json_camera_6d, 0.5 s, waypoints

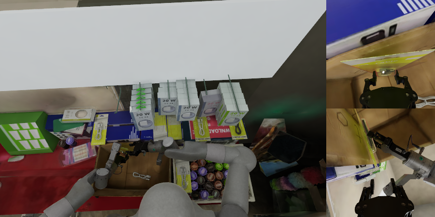R -183 225 999, -87 16 47, -25 69 -68, 41. L -256 294 1131, 19 -22 96, 96 23 -14, 45. Camera 1237, -2 -49 -87
{"right": {"position": [-0.183, 0.225, 0.999], "rotation": [0.434, 0.708, 0.558, -0.247, 0.689, -0.681], "gripper": 0.041}, "left": {"position": [-0.256, 0.294, 1.131], "rotation": [0.188, -0.947, -0.260, 0.964, 0.229, -0.137], "gripper": 0.045}}

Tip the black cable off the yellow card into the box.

{"right": {"position": [-0.192, 0.225, 1.009], "rotation": [0.449, 0.639, 0.625, -0.238, 0.759, -0.606], "gripper": 0.040}, "left": {"position": [-0.256, 0.295, 1.131], "rotation": [0.187, -0.947, -0.260, 0.964, 0.228, -0.137], "gripper": 0.038}}
